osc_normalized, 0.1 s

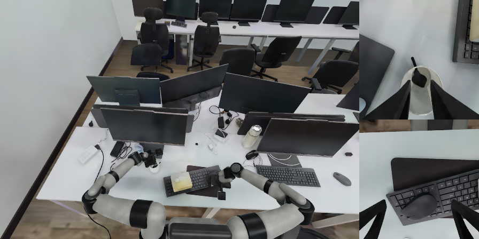R 298 -176 134, -2 1 -100, 1 100 1, 89. L 438 240 122, 18 -40 -90, -92 -39 -2, 26. Camera -50 76 1176, 64 1 -77, 5 -100 3

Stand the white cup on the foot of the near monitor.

[0.000, 0.000, 0.000, 0.000, 0.000, 0.000, -1.00, -0.004, -0.006, 0.018, 0.035, 0.000, -0.030, -0.02]
